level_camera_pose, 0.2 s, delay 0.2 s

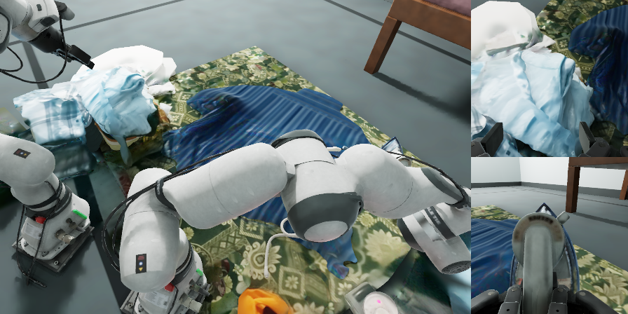R 554 746 515, 9 29 95, 100 0 -9, 28. L -496 472 765, 19 87 45, 91 2 -41, 89. Camera 881, 0 78 63, 100 0 0
R639687379509529595600500491028 L376618441519587545591502459089

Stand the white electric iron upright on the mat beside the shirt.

R638687376509520597600500491000
